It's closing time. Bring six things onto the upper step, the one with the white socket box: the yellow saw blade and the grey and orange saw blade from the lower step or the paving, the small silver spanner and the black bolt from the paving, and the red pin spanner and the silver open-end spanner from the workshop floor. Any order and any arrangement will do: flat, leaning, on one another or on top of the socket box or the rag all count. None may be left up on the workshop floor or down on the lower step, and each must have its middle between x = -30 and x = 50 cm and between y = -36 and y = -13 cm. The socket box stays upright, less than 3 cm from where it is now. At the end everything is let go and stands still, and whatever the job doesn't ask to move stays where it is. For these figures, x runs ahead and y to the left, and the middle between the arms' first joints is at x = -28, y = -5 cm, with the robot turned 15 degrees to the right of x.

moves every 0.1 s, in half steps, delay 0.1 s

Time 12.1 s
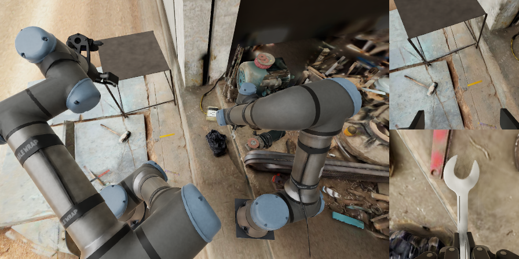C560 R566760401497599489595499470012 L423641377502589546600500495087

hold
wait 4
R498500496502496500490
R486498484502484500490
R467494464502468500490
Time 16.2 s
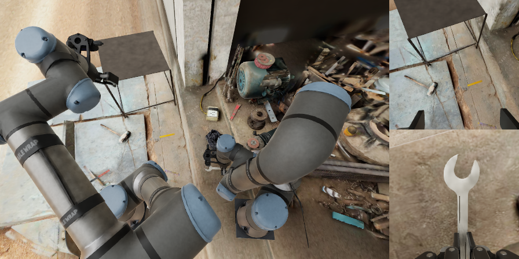C560 R546765339510599500505500600012 L423641377502589546600500495087

R500546498
R500546498
R500544500
R500544500
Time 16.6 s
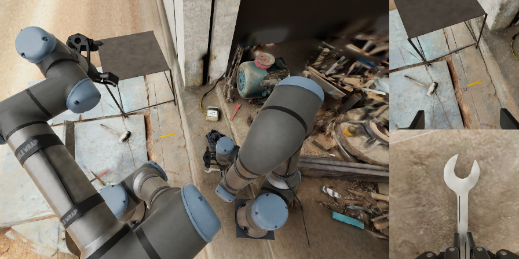C560 R546770339510599500505500600012 L423641377502589546600500495087

R500540500
R500536500
R500530500
R500528500
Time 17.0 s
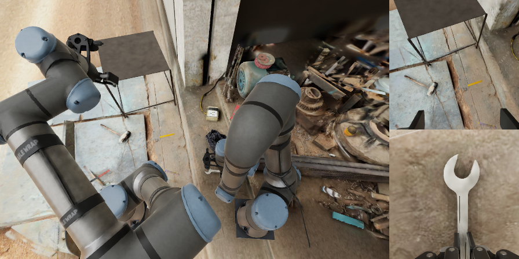C560 R546775339510599500505500600012 L423641377502589546600500495087

R500520500500502500514
R500514500500502500514
R500508500500502500514
R500504500500500500514
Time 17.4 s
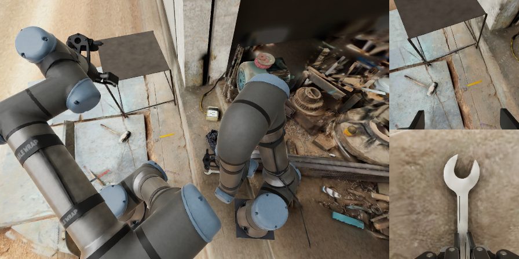C560 R546777339510599500505500600020 L423641377502589546600500495087

R500502500500500500506
hold
hold
hold
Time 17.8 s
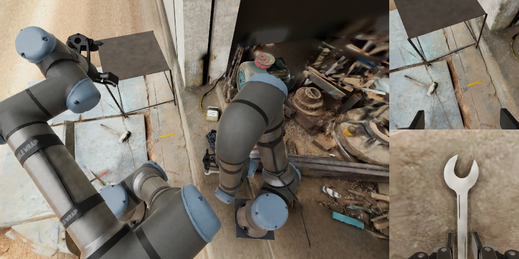C560 R546777339510599500505500600026 L423641377502589546600500495087

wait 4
R500490500
R500480500
R500468500500500500519
R500460500500500500519
R500456500500500500519
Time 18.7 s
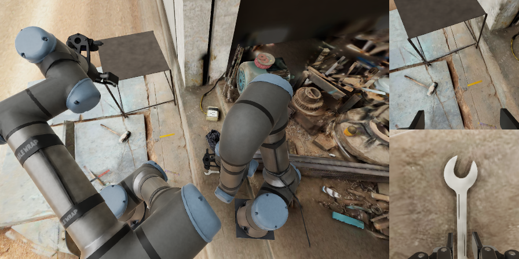C560 R546775339510599500505500600026 L423641377502589546600500495087

R500454500500500500519
R500454500500500500505
R502454500
R502454500
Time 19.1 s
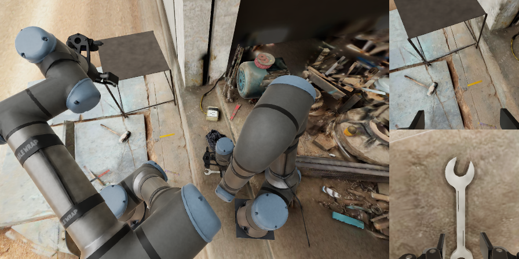C560 R546769339510599500505500600045 L423641377502589546600500495087

R500454500
R500454500
R500456500
R500466500
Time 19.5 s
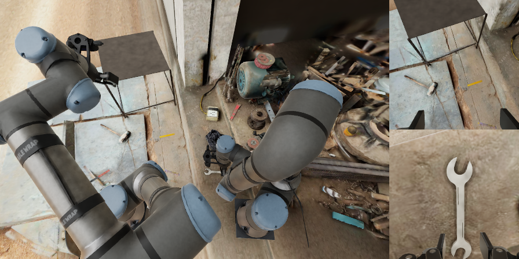C560 R546764339510599500505500600045 L423641377502589546600500495087

R500478500
R500488500
R498494500
hold
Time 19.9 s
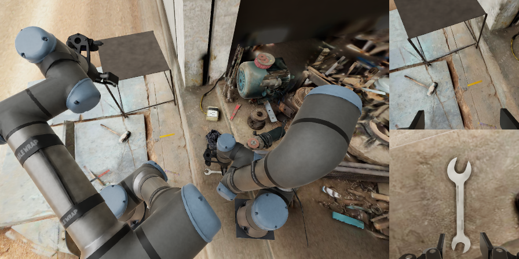C560 R546761339510599500505500600045 L423641377502589546600500495087

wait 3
R498500502
R497498510500496500500
R493498521500492500500
R489496538500486502500
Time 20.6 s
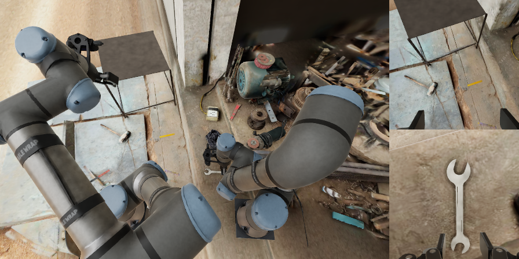C560 R545761340510599500504500600045 L423641377502589546600500495087

R485496554500480502500
R480494571502474502500
R478492587502468502500
R478492603504464501500
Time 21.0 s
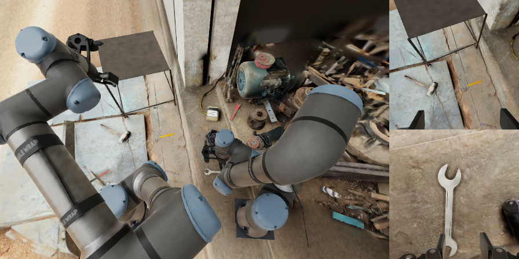C560 R543760347509600501495499600045 L423641377502589546600500495087

R480490619504460501500
R486490635506456501500
R494488648506452501500
R501488659506448499500
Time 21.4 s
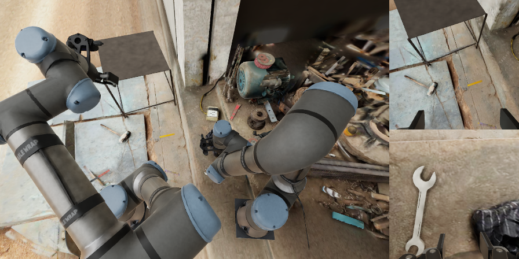C560 R540758361507600505478497598045 L423641377502589546600500495087

R513488668508446497500
R523486674507444495500
R536486679507444493500
R550486681507444493500
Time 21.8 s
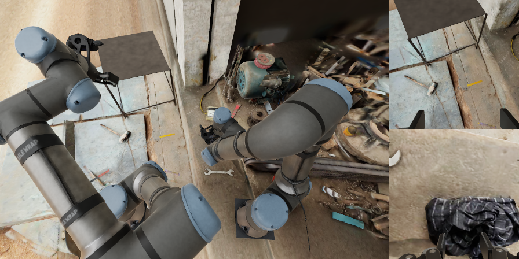C560 R541757382507599510457494590045 L423641377502589546600500495087

R562486680507444491500
R574488678507446489500
R583488671508448487500
R593488664506450487500
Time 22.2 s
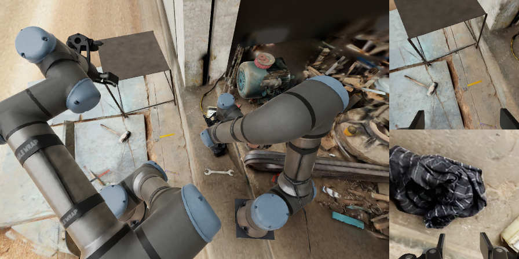C560 R548755404507599515437493577045 L423641377502589546600500495087

R597490653506452485500
R600490641504454485500
R600492629504458485500
R596492613504462487500
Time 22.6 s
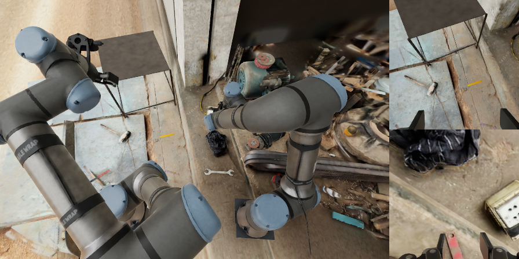C560 R559753422509598519423495563045 L423641377502589546600500495087

R591494598503468488500
R580496581503472490500
R566498562501478490500
R550500544501484492500
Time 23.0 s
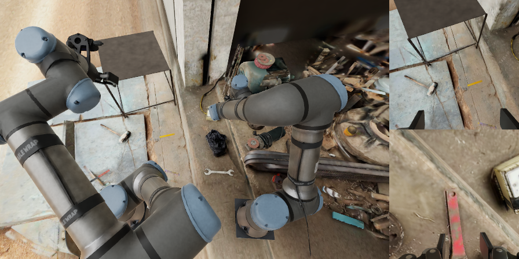C560 R569752434511597522415498552045 L423641377502589546600500495087

R533502526500490496500
R520502514
R513504506
R506504503
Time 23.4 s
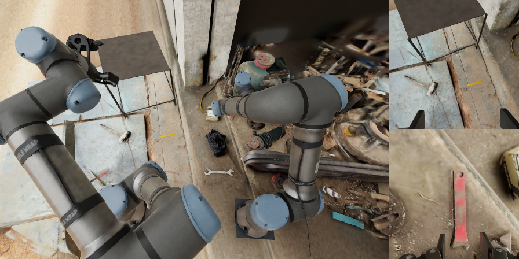C560 R573751437512597523413500549045 L423641377502589546600500495087

R504504500
R504504500
R502504498
R502504498
hold
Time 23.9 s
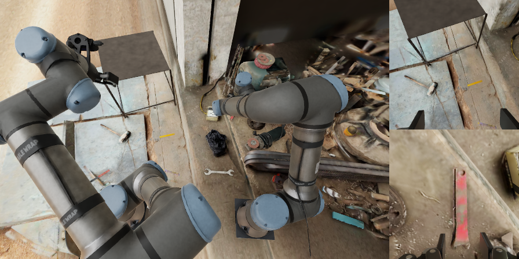C560 R573752437512597522412500548045 L423641377502589546600500495087

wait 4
R495508493492500503500
R492514487483500508500
R487522479475500513500
R485526478470500516500
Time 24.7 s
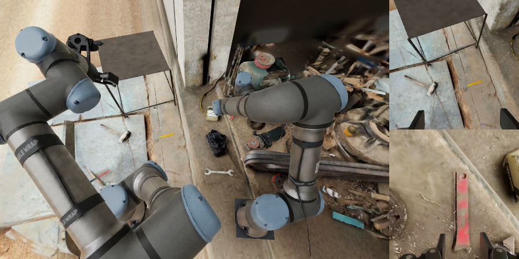C560 R573753436510598518412500548045 L423641377502589546600500495087

R488522481475500513500
R490522481476500515500
R490522483475500513500
R492522485477500513500
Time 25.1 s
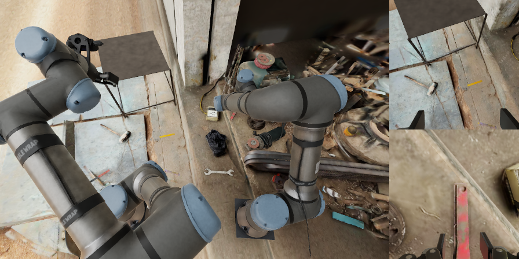C560 R571756433504600507412500548045 L423641377502589546600500495087

R493524489483500510500
R495524493489500507500
R495524495494500503500
R498520496
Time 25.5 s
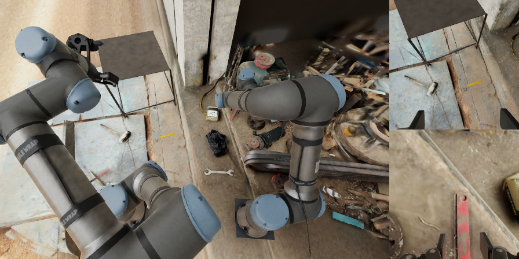C560 R571759432500600501412500548045 L423641377502589546600500495087

R498520498
R498518500
R498518500
R498516500
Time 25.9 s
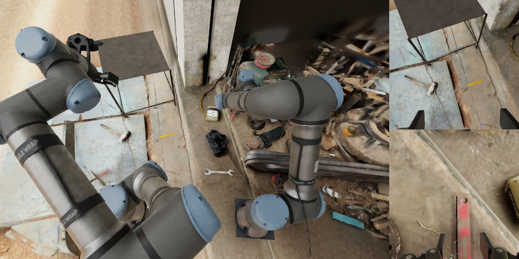C560 R571762431500600500412500548045 L423641377502589546600500495087

R500516500
R500512500
R500512500
R500510500
